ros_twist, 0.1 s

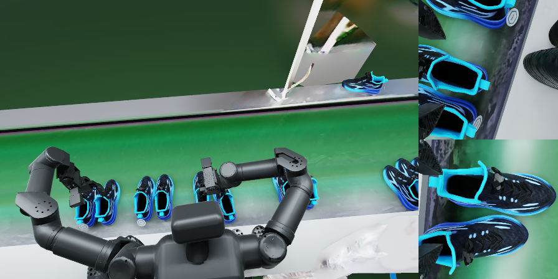R 309 -63 183, 0 0 -100, 9 -100 0, 91. L 332 515 222, -17 -8 -98, -30 95 -2, 86. Camera -88 -48 1419, 51 -2 -86, -8 -100 -3

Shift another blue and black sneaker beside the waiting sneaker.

right_twist: {linear: {x: -0.067, y: -0.189, z: -0.028}, angular: {x: -0.02, y: -0.01, z: 0.26}}
right_gripper: {position: 0.102}
left_twist: {linear: {x: 0.021, y: 0.015, z: 0.207}, angular: {x: 0.01, y: -0.07, z: 1.24}}
left_gripper: {position: 0.095}
